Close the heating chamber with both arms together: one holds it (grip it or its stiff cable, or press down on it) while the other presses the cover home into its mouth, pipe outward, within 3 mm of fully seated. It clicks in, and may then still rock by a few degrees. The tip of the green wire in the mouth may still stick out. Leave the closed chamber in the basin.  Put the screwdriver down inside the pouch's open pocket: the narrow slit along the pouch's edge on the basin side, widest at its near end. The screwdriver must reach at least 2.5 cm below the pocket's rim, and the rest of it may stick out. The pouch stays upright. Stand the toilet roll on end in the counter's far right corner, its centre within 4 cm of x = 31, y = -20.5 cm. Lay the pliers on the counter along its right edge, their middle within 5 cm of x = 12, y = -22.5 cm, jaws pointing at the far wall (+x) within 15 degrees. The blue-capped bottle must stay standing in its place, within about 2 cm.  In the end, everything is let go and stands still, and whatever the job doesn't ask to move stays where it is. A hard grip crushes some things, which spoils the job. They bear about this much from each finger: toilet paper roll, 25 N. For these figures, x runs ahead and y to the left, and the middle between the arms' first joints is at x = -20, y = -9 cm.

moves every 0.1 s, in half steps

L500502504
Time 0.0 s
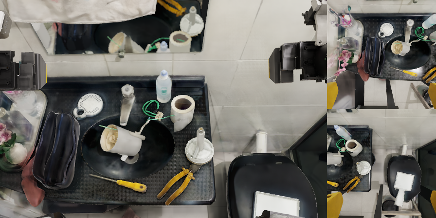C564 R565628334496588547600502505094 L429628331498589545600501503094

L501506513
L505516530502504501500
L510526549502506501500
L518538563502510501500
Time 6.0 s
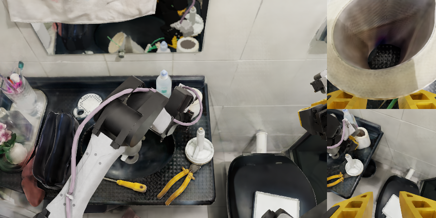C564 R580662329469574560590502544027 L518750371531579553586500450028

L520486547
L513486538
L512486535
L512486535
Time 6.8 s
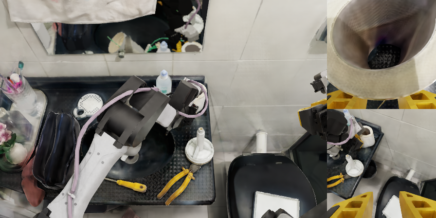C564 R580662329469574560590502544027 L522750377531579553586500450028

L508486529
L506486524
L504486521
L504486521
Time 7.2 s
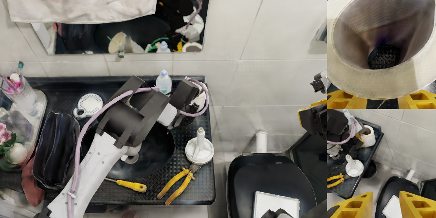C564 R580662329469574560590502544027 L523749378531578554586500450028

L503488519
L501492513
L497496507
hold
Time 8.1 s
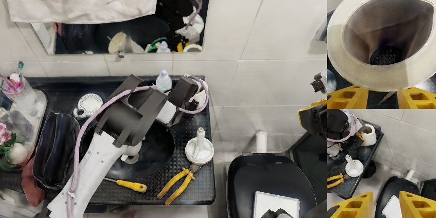C564 R580662329469574560590502544027 L521749378531578554586501449028

L473450444498514510500
L485422453500528515500
L499402470506540517500
L505402472507546520500
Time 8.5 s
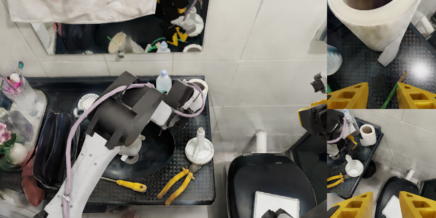C564 R580662329469574560590502544027 L517743370529584546579506439028

L501416466506548522506
L499428461504548523506
L498434458503548525505
L499432461503550525500
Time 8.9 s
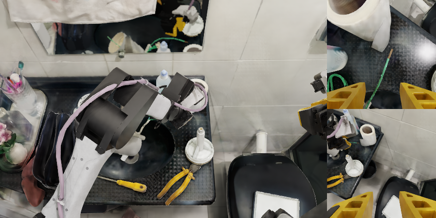C564 R580662329469574560590502544027 L515737365527588538564513424034

L498428462506550524500
L501426460506550522500
L505428457506552522505
L509432452504552523505
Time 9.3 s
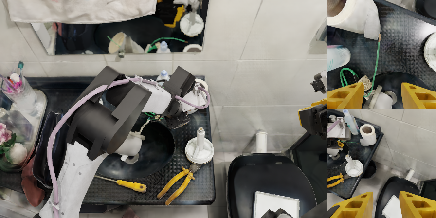C564 R580662329469574560590501544027 L512729359521593529540519410039

L512436453504552523505
L515436458506552524500
L521434470508550523500
L529428482511550520500
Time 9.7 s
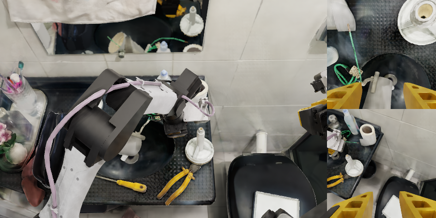C564 R580662329469574560590501544027 L511726349513598517513515402042

L534426490514550519505
L534428490513550520505
L536434491513550520500
L539440490513550520500
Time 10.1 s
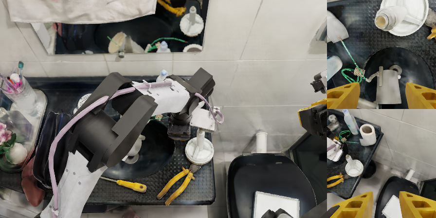C564 R580662329469574560590501544027 L514720345505599513486514402046

L541448490511548522500
L541458490510548523500
L542472491507548525506
L536492485506548528506
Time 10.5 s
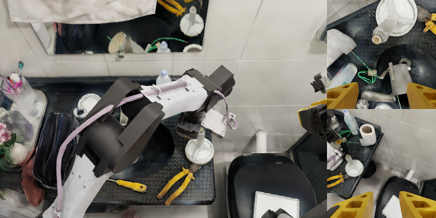C564 R580662329469574560590501544027 L520713343499599515465514407049

L538504481503548529506
L542502480503548529500
L550498483503548529500
L552498484506548528500
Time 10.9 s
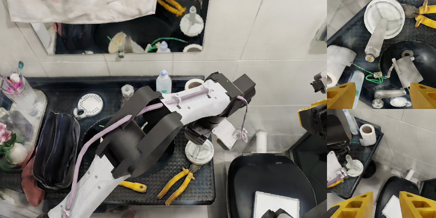C564 R580662329469574560590501544027 L527714339486598514440503420055

L554500485506548528500
L547502485504546527500
L536502491505536519500
L518510499506524513505
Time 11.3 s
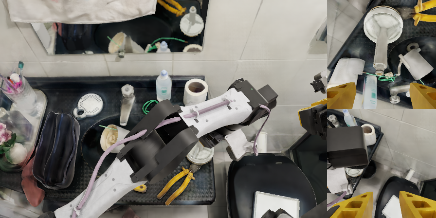C564 R580662329469574560590501544027 L534715337478596516426495433055

L505516504507516509505
L499520504505510509500
L497522501503508508500
L499522502504508506500
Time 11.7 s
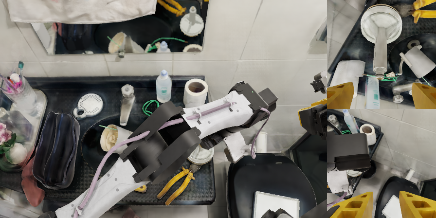C564 R580662329469574560590501544027 L533718337476595517422492437059

L503518503505508504500
L501516503505506504500
L497518501504506506500
L497516501504504506500
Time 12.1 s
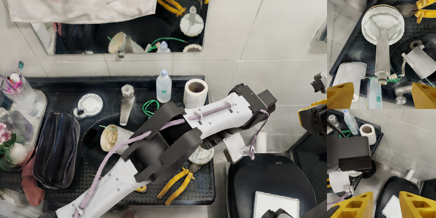C564 R580662329469574560590501544027 L533720338476595518421491439059

L497510501504504506500
L499506502505504504500
L501500503506504502500
L501500503506502502500
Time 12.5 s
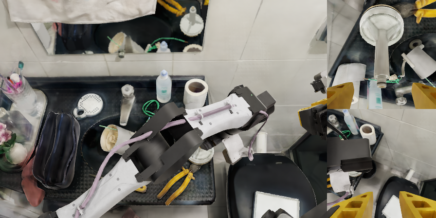C564 R580662329469574560590501544027 L533721338475595518421491440059

L502500501506502502500
hold
hold
L500500496
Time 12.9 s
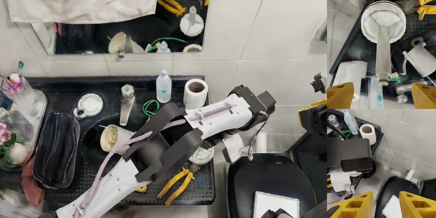C564 R580662329469574560590501544027 L533721339475595521420492440059

L500502494
L499502493
L498502495
L495502496
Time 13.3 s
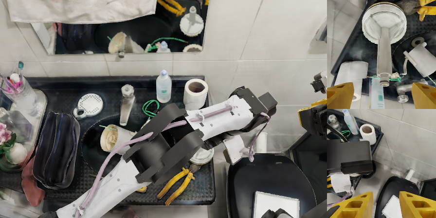C564 R580662329469574560590501544027 L534721338475594521420492441059

L494502498
hold
hold
L502496501
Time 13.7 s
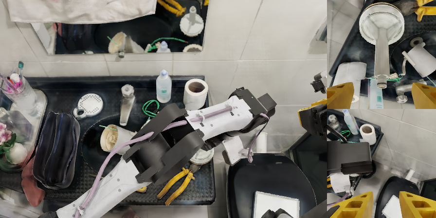C564 R580662329469574560590501544027 L533722338474594521420491441059

L502496501
L498518506
L492538510
L484556513
L473568513
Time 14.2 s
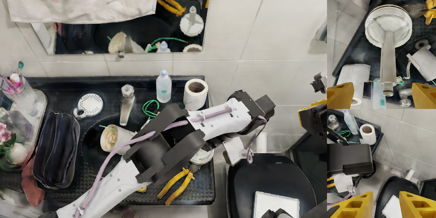C564 R580662329469574560590501544027 L535726339477595523420495441059

L470578511495500507500
L464582514494500509500
L462578515495500507500
L464572515495500507500
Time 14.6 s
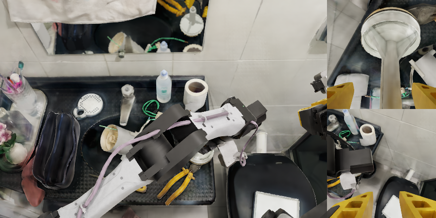C564 R580662329469574560590501544027 L532736340477595522420495440059

L470550511495502507492
L475534507496502505492
L483520506496502505488
L483516504496500505492
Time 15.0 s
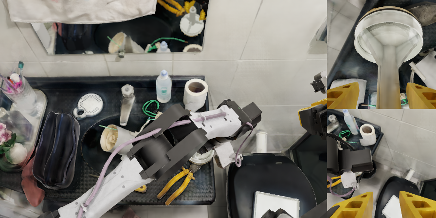C564 R580662329469574560590501544027 L531740341476595522420494441046

L484514507497500503489
L486514507497500503492
L487512506497500503460
L492510503499500502462
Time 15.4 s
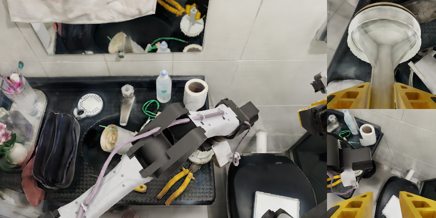C564 R580662329469574560590501544027 L529741342475595521420492441023

L499504502500500500477
L500504500500500500477
L495466496500500500477
L492430493
L492432493
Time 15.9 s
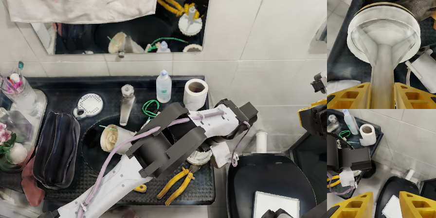C564 R580662329469574560590501544027 L527741340472594519420489441023

L503436499
L517440511506500491490
L519442512506500491490
L519444512506500490490
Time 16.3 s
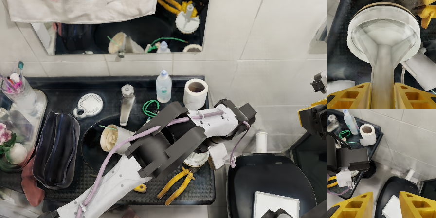C564 R580662329469574560590501544027 L525740339471594518420486441023

L523444513507500488490
L521448513506500490490
L518462509505500493490
L509482504
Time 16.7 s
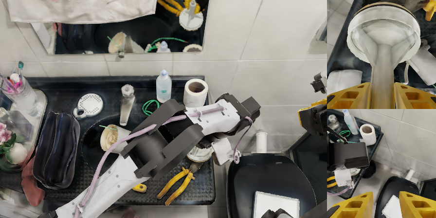C564 R580662329469574560590501544027 L528733341475594521420491441023

L502496501
hold
hold
R476518501497504501500 L476496495499490493490
R454538503497508503500 L449494488496482488490
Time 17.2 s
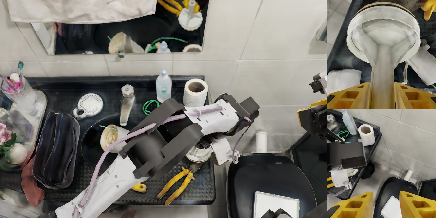C564 R579663329471573561590499544027 L526733340475595521420492440023

R434550499493512508500 L428490486495474485490
R429554499489514511500 L424488486494470483490
R429556499487518510500 L425490483492470482490
R434558499487520510500 L426494475490470481490
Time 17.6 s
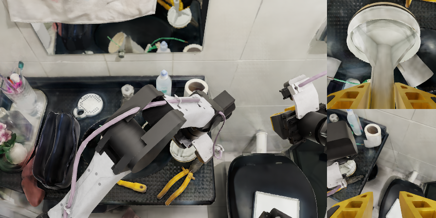C564 R566671330471573561590500543027 L512730339481597517429498430023

R434558497485522511500 L427496473490470481490
R436558498485524511500 L427498473490470481490
R438558499485524509500 L429498473490470481490
R441560498486526507500 L431498474491470479490
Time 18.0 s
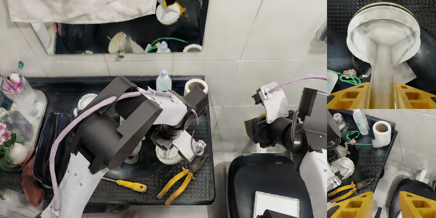C564 R554680331471574560592505539027 L499728337488599512440502420023

R442560498486528507500 L431498474491470479490
R445560497486528507500 L431498474489472478490
R446562500484528507500 L431498472489472480490
R447568498483528504500 L431498472489472478490
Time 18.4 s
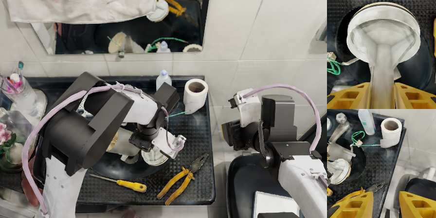C564 R542689331472575560594509533027 L486726334496600508454505411023

R447568498483528504500 L434498471489472478490
R449566499490528504500 L433498473489472478490
R451566499495528507500 L436500472489474478490
R452568496497528507500 L436500472490474477490
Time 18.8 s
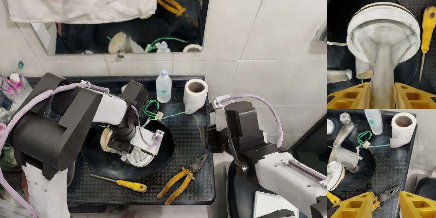C564 R530698332472574561595513528027 L473724332504600506470507405023

R453568494500528506500 L436502472490476477490
R450568495501528507500 L435504474490478477490
R452568496504526506500 L439506475491480475490
R456568497504526506500 L444516478493480475490
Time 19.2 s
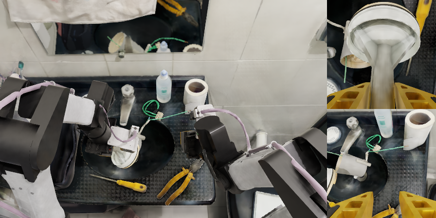C564 R518707333471569567596518523027 L459724330513599504487506401023

R458568498504526506500 L451524482493480475490
R457566500504526506500 L457530483493480475490
R450562506509526506500 L459544484491480475490
R442552515513526510500 L461560480487480473490
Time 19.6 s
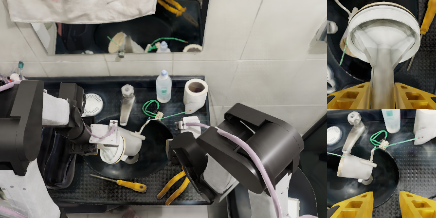C564 R508718332473565571596521517027 L449726332521597508503508400023

R442552515513526510500 L464572472483482472490
R448554516514526508500 L484554476487490478490
R448554518516526509500 L505532487493498484490
R446556517516524509500 L516516498498502488490
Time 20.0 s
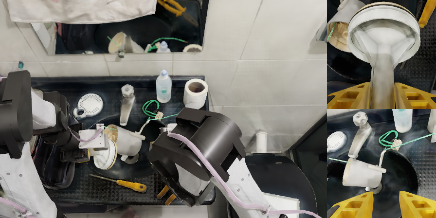C564 R496727333475559577596525512027 L443732329527596505511502401023

R467540513512520507500 L517514496497502490490
R475544520514520508500 L515516495497502490490
R477550530516522509500 L515516495497502490490
R474560526514520508500 L513514494497502492490
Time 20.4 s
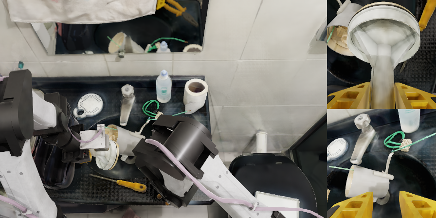C564 R490734337478553582595530507027 L444733328530595505511501401023

R487554523513518505500 L508508497
R495542524511514504500 L503502503
R502538522509512504500 L502500505
R505534519507512503500
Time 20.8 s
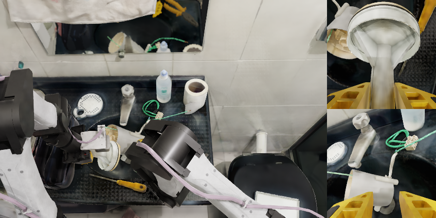C564 R487740341479548585594534505027 L445734328531595504510501401023

R507530514506510500500
R509526515504510500500
R511524515504510500500
R511524515504510500500
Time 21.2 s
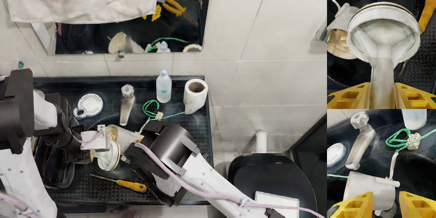C564 R486743342479546586594535504027 L445734328531595504510501401023

R512526513504510500500
R513526512504510500500
R514520508505510498500
R515516506503508497500
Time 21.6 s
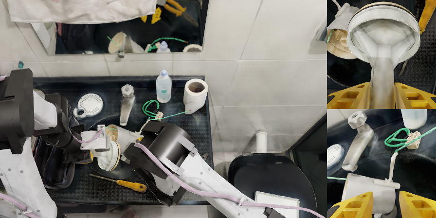C564 R486745344480545587593536503027 L445734328531595504510501401023

R514512503503508497500
R514510503503508497500
R514510503503506497500
R514512503501506496500
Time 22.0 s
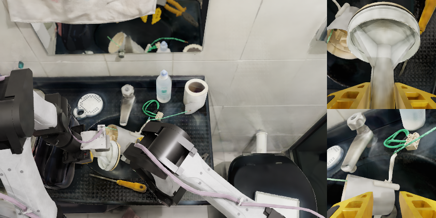C564 R486746344481544588593536503027 L445734328531595504510501401023

R513510501501506498500
R508506501
R504504501
hold
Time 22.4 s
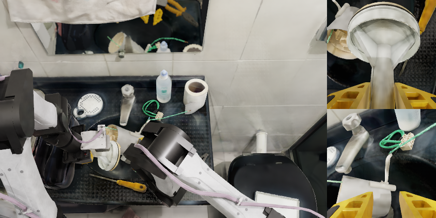C564 R487746344483543588594535501027 L445734328531595504510501401023

hold
hold
hold
R494522519
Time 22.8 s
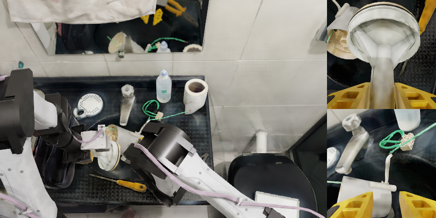C564 R487747345483543589594535500027 L445734328531595504510501401023

R487542542
R485552552
R483554553497494497500
R476554555497492497500
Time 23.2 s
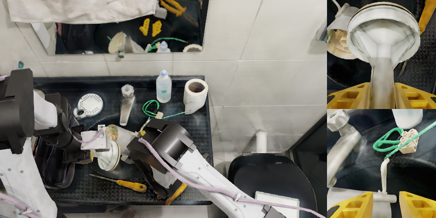C564 R486755354486543589593537497027 L445734328531595504510501401023

R477540540498490495500
R478534539500490496500
R478534543500490496500
R480536550499490497500
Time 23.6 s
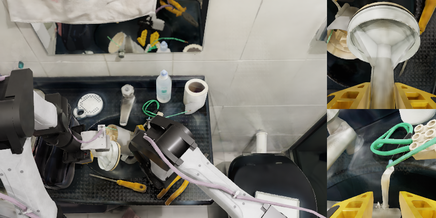C564 R484762362486543589593536497027 L445734328531595504510501401023

R484532545497490497500
R484522530497490497500
R482510512499490497500
R485504500499490497500
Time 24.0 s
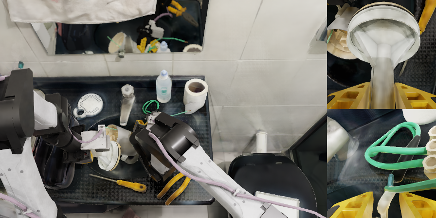C564 R483765368486543589593537497027 L445734328531595504510501401023

R488504497500492496500
R489504496500492496500
R491504496500492496500
R491504496499492497494
R491502496499494497494
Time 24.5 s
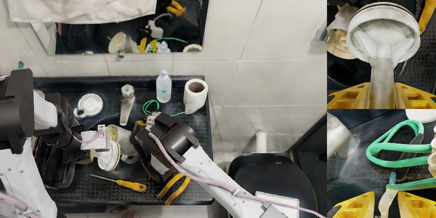C564 R483765367485544589593536499024 L445734328531595504510501401023

R492500499
R494500500
R496500499
hold
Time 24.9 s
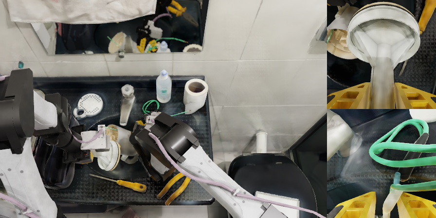C564 R482765368483544588594535500022 L445734328531595504510501401023

R499500497500500500479
R501500498500500500479
R503500499500500500491
R504502500499500497491
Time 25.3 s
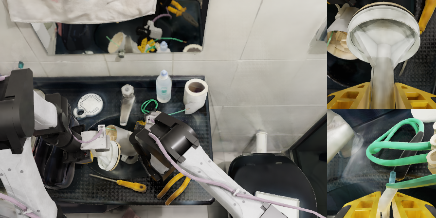C564 R481765368483544588593536500010 L445734328531595504510501401023

R503502497499500497491
R513502490
R520502482
R524504477
R518504483
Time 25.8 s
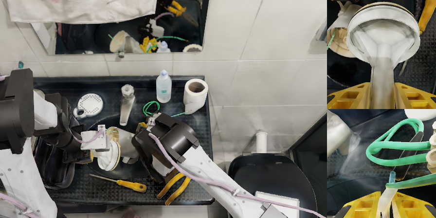C564 R483765366483543588593537500010 L445734328531595504510501401023

R515504484
R517502485
R520502482
R518502481
